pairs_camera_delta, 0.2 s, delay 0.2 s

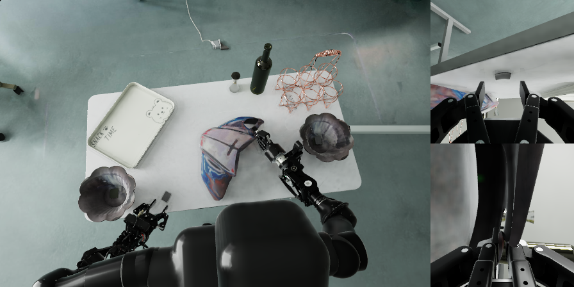R 173 -58 1174, -54 -72 44, -9 -48 -88, 10. L -227 255 1110, 35 -47 81, -90 -41 15, 54. Camera 1166, -1 -31 -95

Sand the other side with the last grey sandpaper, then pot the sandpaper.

R: position x=+3 y=+6 z=+8 rotation rx=-1.3 ry=+1.0 rz=-0.2 grip=-10 | L: position x=+10 y=-19 z=+12 rotation rx=+0.1 ry=+0.1 rz=+0.1 grip=+1
